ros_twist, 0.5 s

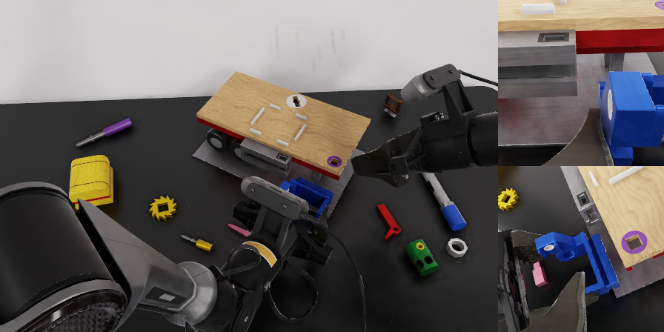R 368 -145 139, 41 63 -66, 61 -72 -32, 80. L 354 -47 45, 81 -50 -31, -54 -84 -2, 66. Camera 14 19 567, 62 2 -78, -1 -100 -3

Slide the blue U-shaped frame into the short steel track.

right_twist: {linear: {x: 0.000, y: 0.000, z: 0.000}, angular: {x: 0.00, y: 0.00, z: 0.00}}
right_gripper: {position: 0.081}
left_twist: {linear: {x: 0.002, y: 0.001, z: 0.000}, angular: {x: -0.01, y: 0.01, z: 0.00}}
left_gripper: {position: 0.025}
